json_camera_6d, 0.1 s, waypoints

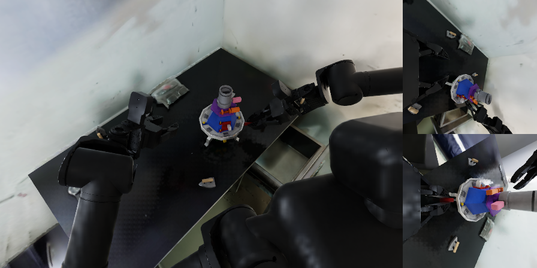R 195 -41 856, -72 37 58, 0 -84 54, 14. L -110 -34 726, 38 -27 88, 88 39 -26, 50. Camera 767, 1 -56 -83
{"right": {"position": [0.195, -0.041, 0.856], "rotation": [-0.690, -0.388, -0.611, 0.000, -0.844, 0.536], "gripper": 0.014}, "left": {"position": [-0.110, -0.034, 0.726], "rotation": [0.278, -0.878, -0.389, 0.880, 0.395, -0.263], "gripper": 0.050}}

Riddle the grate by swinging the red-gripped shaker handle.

{"right": {"position": [0.201, -0.044, 0.851], "rotation": [-0.690, -0.388, -0.611, -0.001, -0.844, 0.537], "gripper": 0.023}, "left": {"position": [-0.110, -0.034, 0.726], "rotation": [0.285, -0.872, -0.397, 0.875, 0.406, -0.263], "gripper": 0.050}}
